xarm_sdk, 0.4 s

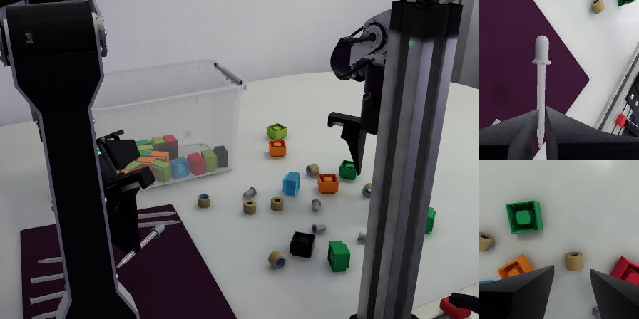R 306 -253 50, 0 1 -100, -84 -55 -1, 34. L 244 195 83, -40 -28 -87, -70 -52 48, 5. Camera -355 355 518, 79 -42 -46, -47 -88 0
right.set_servo_cartesian([305.9, -252.9, 49.6, -179.5, 0.4, -56.8])
right.set_gripper_position(333)
left.set_servo_cartesian([243.5, 195.0, 82.7, 151.0, 0.7, -53.7])
left.set_gripper_position(48)

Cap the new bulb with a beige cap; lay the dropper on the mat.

right.set_servo_cartesian([305.7, -254.0, 40.4, -180.0, 0.2, -55.4])
right.set_gripper_position(340)
left.set_servo_cartesian([245.8, 195.2, 83.0, 151.3, 0.4, -53.7])
left.set_gripper_position(0)
